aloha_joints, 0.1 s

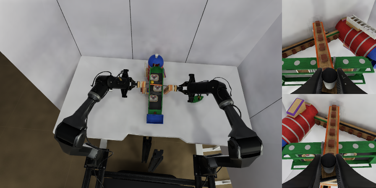R joints 12 83 -71 31 52 80, 345 -140 210, 41 52 -75, -87 -2 -49, 18. L joints -19 81 -71 -23 47 -90, 349 127 215, 46 -47 -75, 85 1 53, 17. Camera -149 49 993, 49 3 -87, 7 -100 1
[-0.328, 1.420, -1.245, -0.398, 0.820, -1.571, 0.17, 0.214, 1.455, -1.243, 0.548, 0.910, 1.401, 0.18]

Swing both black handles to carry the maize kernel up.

[-0.320, 1.434, -1.253, -0.405, 0.786, -1.564, 0.00, 0.215, 1.457, -1.230, 0.537, 0.927, 1.416, 0.00]
